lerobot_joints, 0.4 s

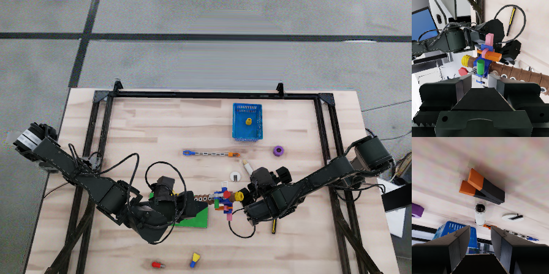R joints 23 106 53 -40 46 81, 6 -149 44, 67 26 -70, -47 87 -13, 27. L joints -33 91 74 -21 -41 -109, -143 39 272, 22 -86 -46, 2 47 -88, 22. Camera -296 25 1045, 42 0 -91, 1 -100 0
{"right_j1.pos": 22.8, "right_j2.pos": 106.0, "right_j3.pos": 53.3, "right_j4.pos": -39.7, "right_j5.pos": 45.8, "right_j6.pos": 81.4, "right_grip.pos": 35, "left_j1.pos": -32.7, "left_j2.pos": 90.7, "left_j3.pos": 74.2, "left_j4.pos": -21.4, "left_j5.pos": -40.7, "left_j6.pos": -108.6, "left_grip.pos": 28}

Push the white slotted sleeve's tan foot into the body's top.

{"right_j1.pos": 22.5, "right_j2.pos": 106.4, "right_j3.pos": 53.3, "right_j4.pos": -38.8, "right_j5.pos": 46.2, "right_j6.pos": 80.6, "right_grip.pos": 36, "left_j1.pos": -32.7, "left_j2.pos": 90.7, "left_j3.pos": 74.2, "left_j4.pos": -21.4, "left_j5.pos": -40.7, "left_j6.pos": -108.6, "left_grip.pos": 29}
